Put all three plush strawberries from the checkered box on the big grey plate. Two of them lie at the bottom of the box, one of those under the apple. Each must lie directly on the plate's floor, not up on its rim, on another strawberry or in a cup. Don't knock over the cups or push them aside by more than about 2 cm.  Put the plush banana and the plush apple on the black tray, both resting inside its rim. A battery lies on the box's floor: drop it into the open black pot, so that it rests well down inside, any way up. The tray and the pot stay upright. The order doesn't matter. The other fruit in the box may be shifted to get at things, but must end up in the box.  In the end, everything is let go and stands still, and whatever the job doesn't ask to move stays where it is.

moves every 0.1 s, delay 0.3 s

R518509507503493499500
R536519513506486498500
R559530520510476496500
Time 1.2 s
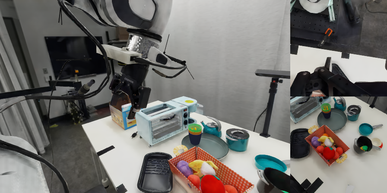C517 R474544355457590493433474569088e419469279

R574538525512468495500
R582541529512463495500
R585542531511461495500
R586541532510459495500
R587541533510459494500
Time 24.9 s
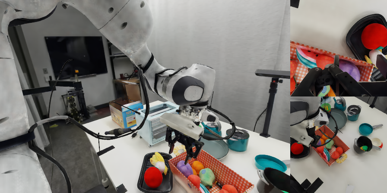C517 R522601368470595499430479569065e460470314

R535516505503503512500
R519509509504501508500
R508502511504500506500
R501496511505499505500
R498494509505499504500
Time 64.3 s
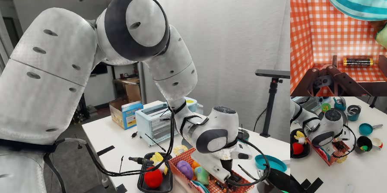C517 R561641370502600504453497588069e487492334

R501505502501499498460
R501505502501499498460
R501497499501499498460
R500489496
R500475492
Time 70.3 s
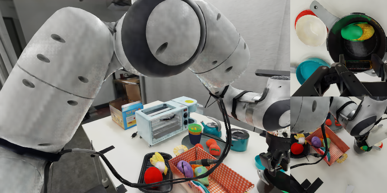C517 R607616359513599504404513477049e499497321

R505502503501500498527
R504501503501500498527
R504500503501500498527
R503501502501500499519
R501488501500502499510
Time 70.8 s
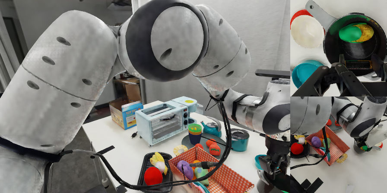C517 R606619359512599503404512476052e500499321

R500475501
R489454504500506500500
R476435505499509501500
R453428510499511502500
R435429511498512502500
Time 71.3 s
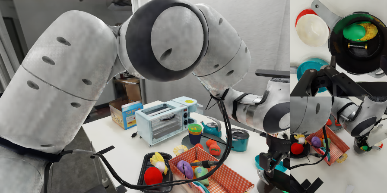C517 R608616360514599504404515477075e499498321

R424443508497511502500
R421456504497511502500
R432470498497509502500
R445479493497507502500
R462488488497505502500
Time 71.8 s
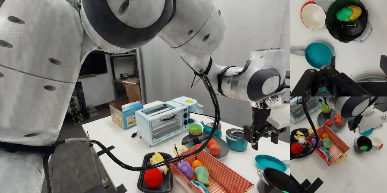C517 R597593369515599504402516488075e487485320

R475493485497504502500
R483497485497503502500
R487498486498503501500
R488498488498502501500
R488497490498502501500
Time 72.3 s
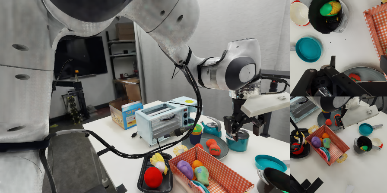C517 R584587371515599503401515492075e476477318

R490496492
R492496495
R495497497
R498499499
hold
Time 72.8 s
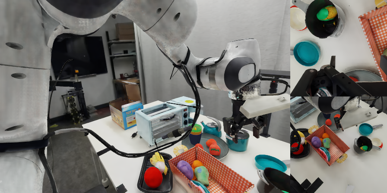C517 R582587369514599501401514494075e475476317

R501501501
R502501501
R502501501
R502501501
R502501501
R502501501
R502501501
R502501501
R502501501
R502501501
R502501501
R502501501
R502500501
R502500501
R502500501
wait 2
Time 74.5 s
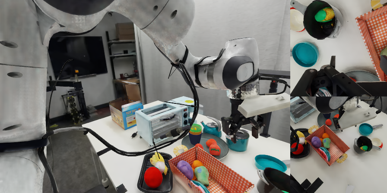C517 R580586368514599501401514494075e474475317

hold
hold
hold
hold
hold
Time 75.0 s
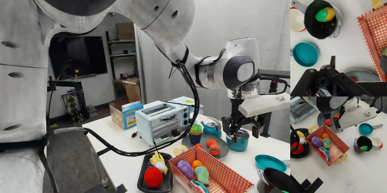C517 R581586368514599501401514494075e474476317

done
